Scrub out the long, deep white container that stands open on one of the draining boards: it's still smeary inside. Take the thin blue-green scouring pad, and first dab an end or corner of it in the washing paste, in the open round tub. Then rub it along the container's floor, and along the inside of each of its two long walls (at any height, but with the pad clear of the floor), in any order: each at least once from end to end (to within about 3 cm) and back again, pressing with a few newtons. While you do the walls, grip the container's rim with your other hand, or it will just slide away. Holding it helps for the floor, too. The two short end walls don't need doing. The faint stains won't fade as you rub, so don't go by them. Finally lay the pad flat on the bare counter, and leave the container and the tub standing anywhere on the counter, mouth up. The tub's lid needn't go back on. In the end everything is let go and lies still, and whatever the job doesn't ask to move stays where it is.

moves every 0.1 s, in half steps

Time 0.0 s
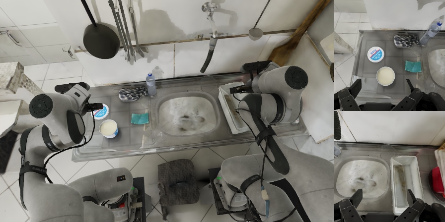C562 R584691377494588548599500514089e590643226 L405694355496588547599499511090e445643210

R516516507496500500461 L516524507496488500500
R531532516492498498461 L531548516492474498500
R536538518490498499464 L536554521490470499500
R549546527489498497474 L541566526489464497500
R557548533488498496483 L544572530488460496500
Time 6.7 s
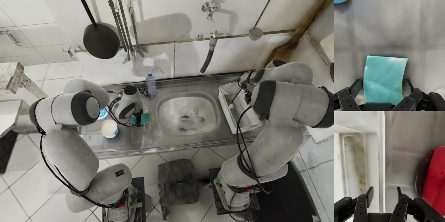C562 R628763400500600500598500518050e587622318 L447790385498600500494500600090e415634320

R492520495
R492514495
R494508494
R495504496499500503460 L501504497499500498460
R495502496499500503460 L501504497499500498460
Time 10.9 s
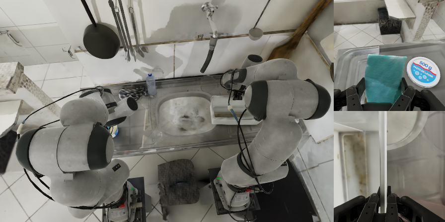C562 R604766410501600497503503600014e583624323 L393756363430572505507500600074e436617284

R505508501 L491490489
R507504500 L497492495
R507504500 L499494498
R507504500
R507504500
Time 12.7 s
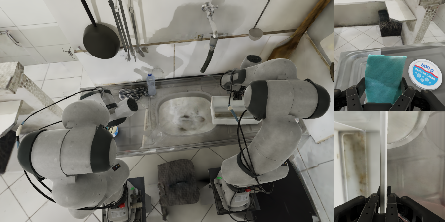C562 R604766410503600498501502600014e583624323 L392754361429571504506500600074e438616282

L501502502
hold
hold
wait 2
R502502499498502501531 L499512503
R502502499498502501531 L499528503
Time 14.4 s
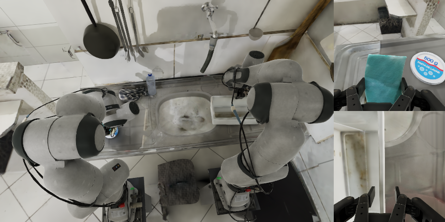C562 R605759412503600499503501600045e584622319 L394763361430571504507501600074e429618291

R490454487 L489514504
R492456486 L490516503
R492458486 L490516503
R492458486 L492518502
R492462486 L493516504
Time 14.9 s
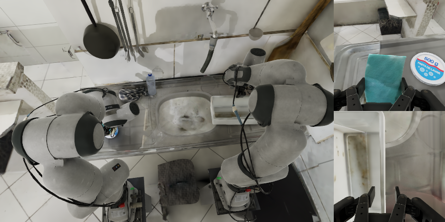C562 R605755412503600499503501600045e584621316 L393764361429571504507501600074e428618292

R492468486 L495516503
R492474486 L495516503
R492478486 L495514503
R492478486 L495514503
R494480490 L495514503
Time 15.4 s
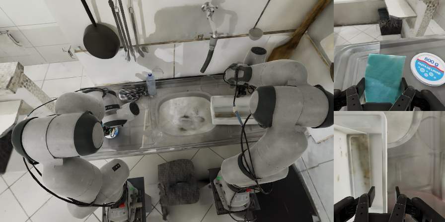C562 R605753411503600498502502600045e584620315 L393764361429570504507501600074e427619293

R494484494 L497514502
R498492497 L498512504
L499512503
R500504500 L499510503
R500506500 L499510503
R500506500 L499510503
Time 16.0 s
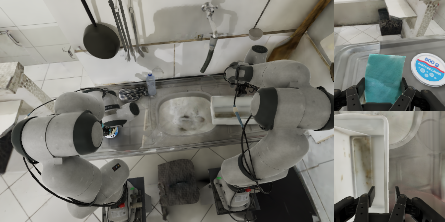C562 R604751410503600498502502600045e584620313 L392764361429570504507501600074e426619293

R500506500 L499510503
R500506500 L499510503
R500506500 L501510502
R500506500 L501508502
R501504502 L501508502
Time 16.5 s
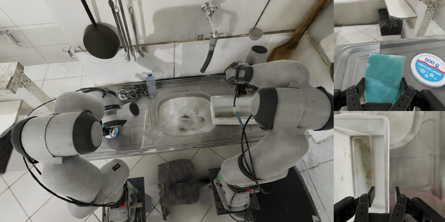C562 R604751410503600497502503600045e584620313 L392765361429570504507501600074e426619294

R501504502 L501508502
L501508502
L502508503
L502508503
R500500504 L504508502
R500500504 L504506502
R500500504 L504506502
R500500504 L504506502
L504476502
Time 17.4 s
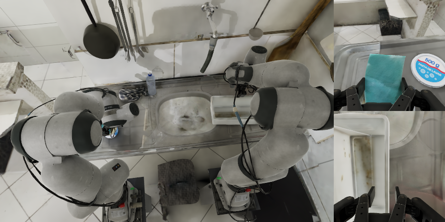C562 R604751410503600497502503600045e584620313 L392765362429570504506501600074e426619294

L504446502
L504444502
L515420505500508500490
L524402509502516503490
L525408503501516506490
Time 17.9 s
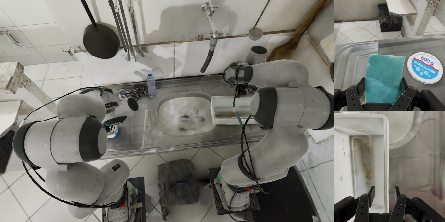C562 R604751410503600498502502600045e584620313 L395759364433574504507501600074e432617288

L543412505502522508490
L557422506502528508490
L567432507501530506490
L575440509502534503490
L579446511502536503490
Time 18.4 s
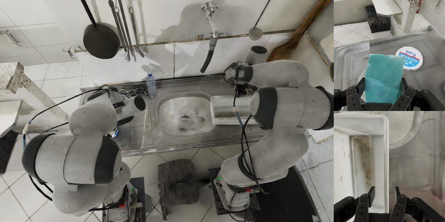C562 R604751410503600498502502600045e584620313 L408751369435574515523500597074e442616277

L580450513502538503490
L557458506500528504490
R501492497494506501500 L557462506501528506490
R499486494489514502500 L564466506500530504490
R498480489485518502500 L579468511500534504490
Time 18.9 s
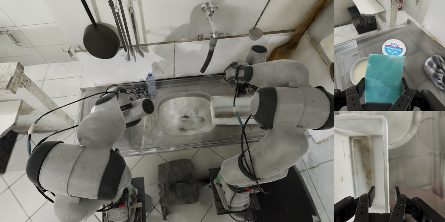C562 R604751410503600496506504600045e584620313 L422747373439575527541500591074e446617270

R498482489488514503500 L559470505500528504490
R498482489486516504500 L561468508501528506490
R498480485484518505500 L566468509503532505490
R497478483481522504500 L578468514503536505490
R498476485481524507500 L587466518503538505490
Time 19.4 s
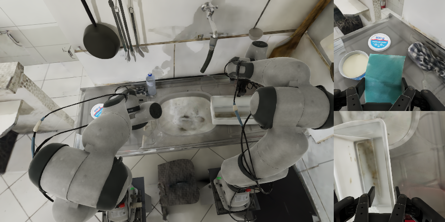C562 R604748408502599489516511598045e584620314 L437746376446575538557499582074e447617267

R498474485481526507500 L588464519504540507490
R496476486480526510500 L588464522504540507490
R496476486480526510500 L588466522505542509490
R495474487481526511500 L588468522505542509490
R495474487481524511500 L586470523505542509490
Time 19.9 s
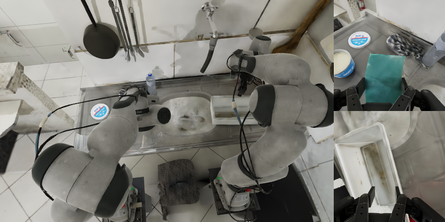C562 R604744406497598479531521593045e584621316 L455744379457575550574498567074e449617266

R495474487481524511500 L588472522505542509490
R492474486481526511500 L591476523505542509490
R492474486482526513500 L590480521504542507490e500500504
R490472487482526513500 L592484522504542507490
R492472486483524515500 L595486522503542505490
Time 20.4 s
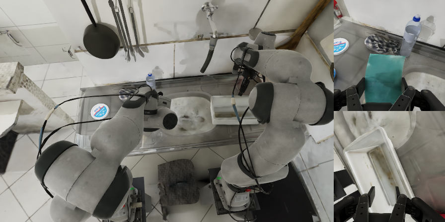C562 R604740404489595471543530585045e585622318 L472741383469573561589499546074e449617267

R491472489483524515500 L596488520503540505490
R491470489483524515500 L599490518502538503490
R491470489483526515500 L599490518504538502490
R491470489484524516500 L597492519504538502490
R488470488484526516500 L597492519504538502490
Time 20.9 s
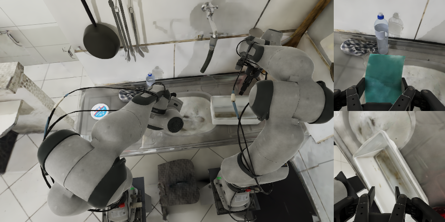C562 R604736402480592466553539575045e586623321 L490740386483571568597500524074e447617274

R488468488485526518500 L597494519504538502490
R488468488485524518500 L596494517503538501490
R489468490485524518500 L598494516503538501490
R489466490485524518500 L600496515504540502490
R488466491487524517500 L597496514504538502490
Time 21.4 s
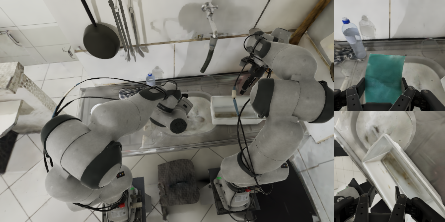C562 R604732399469587463560549563045e588624322 L508739388500570572600499500074e443618285

R488466491488524519500 L599496513505538501490
R488466491488526519500 L602496514505538501490
R488466491488524519500 L602496511505538501490
R489464490489524521500 L607498508507538503490
R488464491489524521500 L610498504508540502490
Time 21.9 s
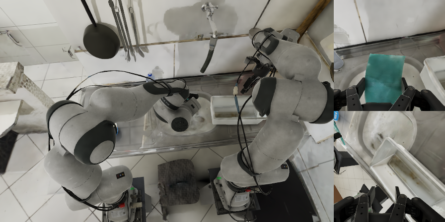C562 R603729398457582463565557551045e590624323 L525739390518568571598498478074e438621299

R488464491489524521500 L608498505509540504490
R488462491490526522500 L610498504509540504490
R488462491490526522500 L608498505509542504490
R488462491492524521500 L607498504509542504490
R488468496494516517500 L609498503509542504490
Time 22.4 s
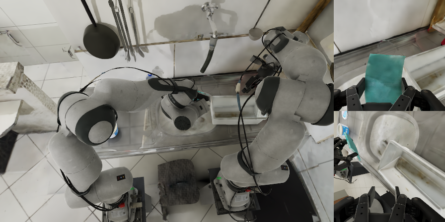C562 R603725396445577466567564538045e591624322 L543739391534564568590498457074e436628313

R487474498497510514500 L610498501508542502490
R487478501497506511500 L611496499508544502490
R487480501499504510500 L615496497507544500490
R487480501499502510500 L616494496507546500490
R488480500499502510500 L616494496507546500490
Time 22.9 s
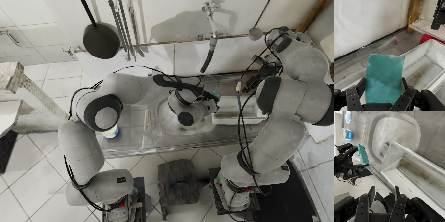C562 R603724395442575467566566535045e592624322 L558739391548562562580498440074e437636324

R493484500500500507500 L618492495508546498490
R498490501 L619490496508546498490
R500494500 L614488495510544497490
R500500500 L590486495508536498490
L580484494508532498490
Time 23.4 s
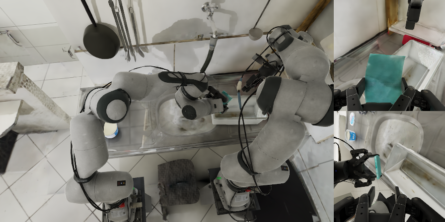C562 R602722395440573467564568534045e592624322 L576741391562559551564498423074e442649334

L573480494508530498490
L569474494508528498490
L563472493510524497490
L556470492509522499490
L550470491509520499490
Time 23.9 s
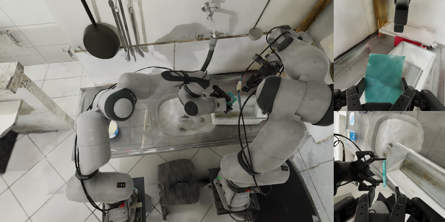C562 R602722395440573467564568534045e592624322 L583742391568558545557497418074e445655338

L546468491509518499490
L543468490508518498490
L542466491506518499490
L539468491506516499490
L533468492506514499490
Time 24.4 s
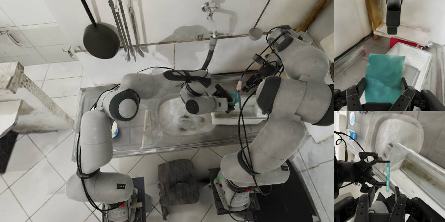C562 R602722395440573467564568535045e592624322 L588743391571557541551498414074e448658339

L529466490506510499490
L524464490506510499490
L522464489506508499490
L520462490506508499490
L520462490506508499490
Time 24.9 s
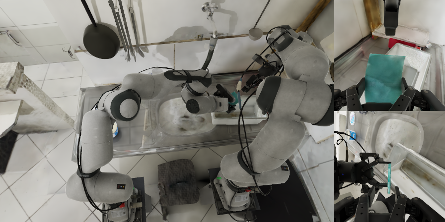C562 R602722395440573467564568535045e592624322 L589742391572557540550498413074e449659339

L518466491504508500490
L510474494
L502484496
L493492500
L489498502
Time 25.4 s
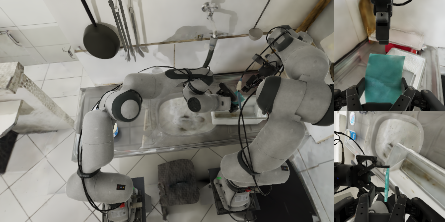C562 R602722395440573467564568535045e592624322 L592738390574555539547499412074e450659339

L491502501
L492504498
L495506496
L497506495
L497504495
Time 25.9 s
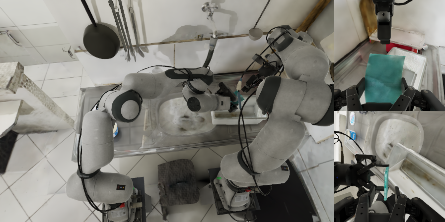C562 R602722395440573467564568535045e592624322 L591738390573556539547500412074e450658338

hold
hold
hold
hold
hold
hold
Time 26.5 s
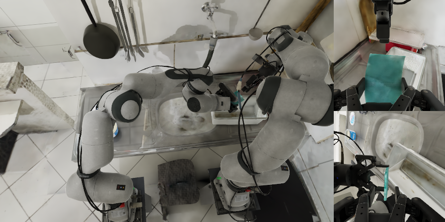C562 R602722395440573467564568535045e592624322 L591739390573556539547500412074e450657338

hold
hold
R487518494
R476532487
R472538484
R466540483
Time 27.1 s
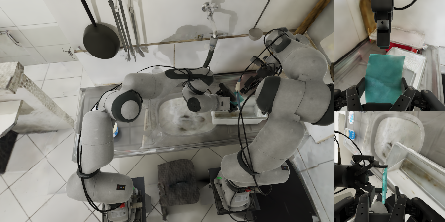C562 R600725395440573466564568535045e592624322 L591739390573556539547500412074e450657338

R466536483
R470530485
R474522488
R477516488
R478512490
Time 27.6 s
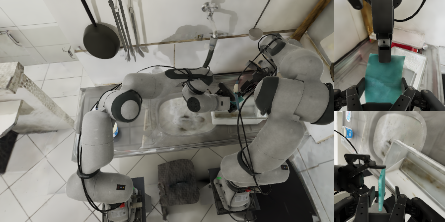C562 R597731392441573465564568534045e591624323 L591739390573556539547500412074e450657338

R476510491
R476510491
R473510490
R477508493
R481504495504504502500
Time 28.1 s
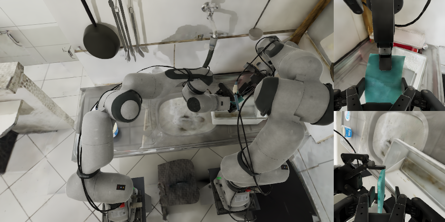C562 R595733391441573465564568534045e590624322 L591739390573556539547500412074e450657338

R485500498504504502500
R486498499504504502460
R487498498504504502460
R487498498504502502460
R489498497504502502469
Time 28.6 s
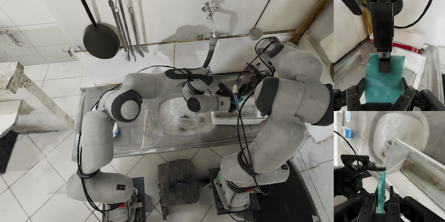C562 R594733391440573466564569534018e590623321 L591739390573556539547500412074e450657338

R492498498503502501478
R497500499503502501487
R501502502500500500493
R501502502500500500493
R501502502500500500494
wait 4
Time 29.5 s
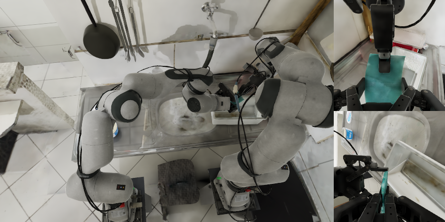C562 R593733391440573468564568535007e590623320 L591739390573556539547500412074e450657338

hold
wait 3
L502498499500500500516
L502498499500500500516
L502498499500500500516
L500500500500500500510
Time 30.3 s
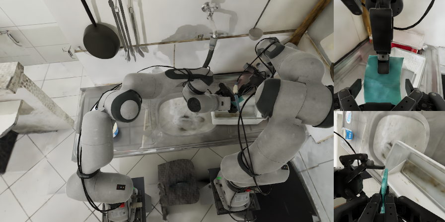C562 R593733391440573468564568535006e590623320 L591738390573556539547500412089e450657338

L499504503
L498506504
L498506504
L498506504
L499506503
L498504501
hold
L477488488499496503500
L452474478499492503500
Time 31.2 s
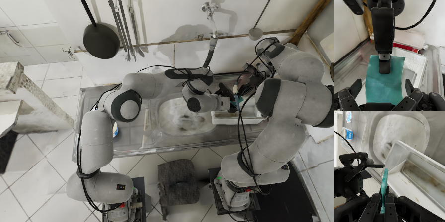C562 R593733391440573468564568535006e590623320 L591738390573556539547500412090e450657338

L432464468498490504500
L414466470496476509500
L401476475493464516500
R514504501504508491494 L401492478492452521461
R531508500508516481494 L402502480491448524461
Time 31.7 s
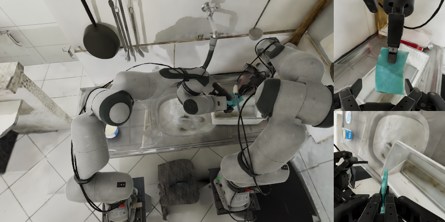C562 R593734392441574469565567535006e590622319 L579734387565561545560497420082e444644330

R544514499511526472494 L405512485488446523463
R550512491513530467494 L407520488487444524474
R550508482513532464494 L417528494485444521484
R545504478512532462494 L428532492485446521495
R542504477511534463494 L444540492482450517500
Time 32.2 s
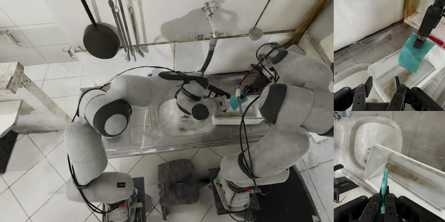C562 R604738394452586484582551527006e590620312 L567736387541572556583496444050e445635320

R542506477510534462494 L455544492480450517500
R540508478510534462494 L469552491478450513500
R539510479507532461494 L480556493476450510500
R534510482506530464494 L494558494476452507500
R527508484507528468494 L505560497477458504500
